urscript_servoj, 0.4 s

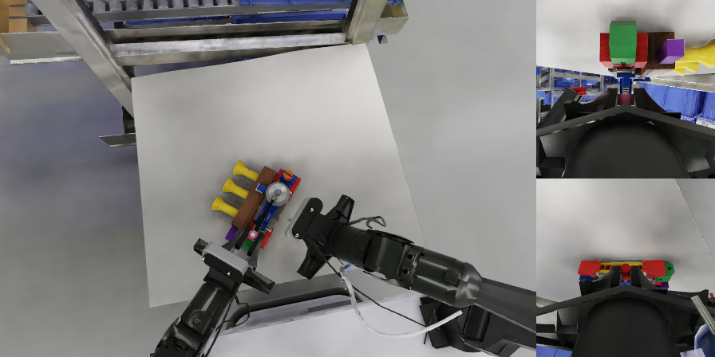R joints 53 87 -58 -9 36 13, 233 -9 81, 37 35 -86, -73 68 -4, 12. L joints -40 71 -12 2 -31 -2, 238 95 78, 70 -61 -38, 65 76 -2, 18. Camera 161 84 750, 27 -6 -96, -19 -98 1
servoj([0.9170, 1.5164, -1.0053, -0.1534, 0.6233, 0.2195]) # right
rq_move(219) # right
servoj([-0.6973, 1.2342, -0.2143, 0.0268, -0.5377, -0.0430]) # left
rq_move(202) # left

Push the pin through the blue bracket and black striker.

servoj([0.9219, 1.5125, -1.0263, -0.0841, 0.5471, 0.1532]) # right
rq_move(255) # right
rq_move(255) # left
